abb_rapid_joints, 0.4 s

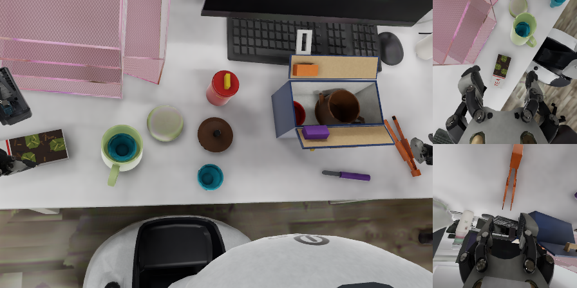R joints -126 -34 125 -101 136 31 -44, 324 -523 78, 48 9 -87, -43 89 -15, 51. L joints 25 14 -7 -118 29 -40 -18, 299 351 193, 29 -50 -82, -87 -50 0, 88. Camera 151 189 851, 20 -24 -95, -4 -97 24
T_ROB_R: MoveAbsJ [-125.8,-33.9,124.9,-101.1,136.1,31.1,-44.2], vmax, fine, tool0;
T_ROB_R: g_MoveTo 50.7;
T_ROB_L: MoveAbsJ [25.0,14.2,-7.0,-118.0,29.5,-39.9,-18.0], vmax, fine, tool0;
T_ROB_L: g_MoveTo 87.8;

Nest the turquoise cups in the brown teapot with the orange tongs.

T_ROB_R: MoveAbsJ [-123.4,-32.0,123.4,-96.5,144.3,31.4,-49.8], vmax, fine, tool0;
T_ROB_R: g_MoveTo 49.9;
T_ROB_L: g_MoveTo 88.1;
